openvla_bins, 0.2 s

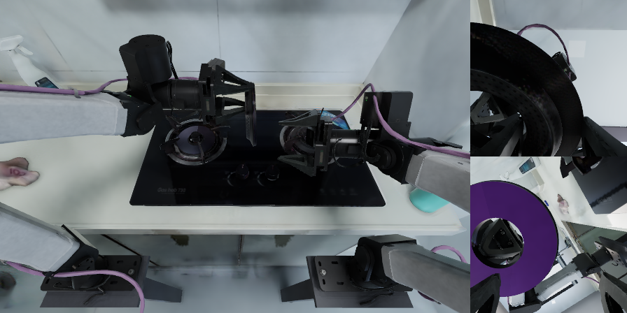R 108 -33 446, -95 -6 31, 6 93 37, 75. L 22 -120 409, 100 2 3, 4 -61 -79, 41. Camera 544, 0 -60 -80

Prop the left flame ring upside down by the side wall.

128 128 128 128 127 128 217 127 127 128 128 129 127 0
